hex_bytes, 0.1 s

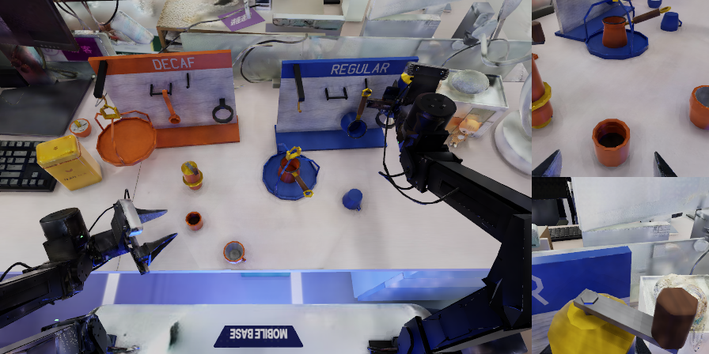R 316 499 508, 17 16 97, 98 0 -18, 36. L -199 643 236, 83 26 49, 51 -1 -86, 57. Camera 716, 2 88 48, 100 -2 0

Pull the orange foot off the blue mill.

7E78017FE800800800C0480080080080080080055E
